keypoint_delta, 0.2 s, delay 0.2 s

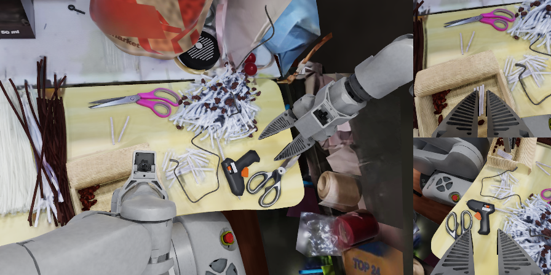R 347 686 204, -28 94 -22, -61 1 79, 54. L 36 741 98, 0 96 29, 100 0 2, 16. Camera 799, 25 93 29, 97 -26 0

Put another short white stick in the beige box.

R500500500503500497498500504 L473472558498500505489499501
